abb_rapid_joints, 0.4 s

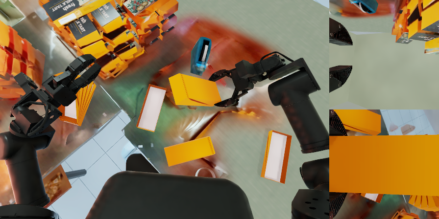R joints -20 -44 23 -87 -2 -1 87, 392 -198 243, -16 69 -70, 98 22 0, 90. L joints 13 22 25 -114 143 50 34, 435 217 440, 74 -67 -9, 13 1 99, 37. Camera 150 1 973, 24 -1 -97, -2 -100 0
T_ROB_R: MoveAbsJ [-20.1,-44.2,23.1,-86.9,-2.1,-1.4,86.7], vmax, fine, tool0;
T_ROB_R: g_MoveTo 89.9;
T_ROB_L: MoveAbsJ [12.7,22.2,24.9,-113.6,143.5,50.1,33.6], vmax, fine, tool0;
T_ROB_L: g_MoveTo 37.3;

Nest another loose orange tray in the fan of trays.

T_ROB_R: MoveAbsJ [-23.9,-39.8,25.9,-87.7,-12.7,3.0,87.3], vmax, fine, tool0;
T_ROB_R: g_MoveTo 73.3;
T_ROB_L: MoveAbsJ [8.7,23.0,18.2,-110.1,149.4,59.1,27.9], vmax, fine, tool0;
T_ROB_L: g_MoveTo 37.7;
